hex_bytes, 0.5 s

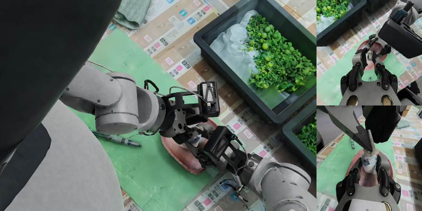R 84 880 250, -79 25 56, 58 -1 82, 41. L 90 810 251, 68 73 5, 8 0 -100, 12. Camera 941, 0 94 35, 100 0 0

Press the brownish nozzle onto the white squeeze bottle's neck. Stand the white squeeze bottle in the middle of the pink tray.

7FF7FF8007FB8037FDFFF9238077B87FB8C8803FFF
